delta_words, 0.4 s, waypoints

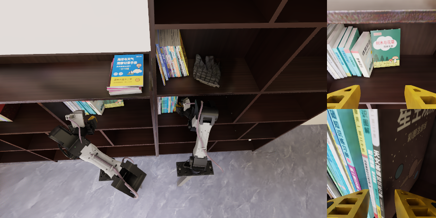R 115 931 601, -58 23 78, 80 2 59, 25. L -389 709 372, -4 35 94, 100 -1 5, 45. Camera 1056, 1 86 52, 100 -1 0

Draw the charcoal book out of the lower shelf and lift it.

R right 7 up 4 away 2 tipaway 1 cw 1 close 1 L right 0 tipaway 0 close 1
